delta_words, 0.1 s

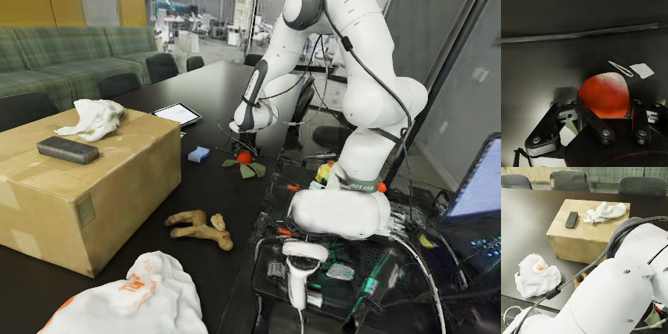R 56 600 1003, 0 100 0, 97 0 -23, 65. Camera 629, 8 53 84, 99 -14 0

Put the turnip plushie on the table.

R left 1 down 1 away 1 tipaway 0 close 41
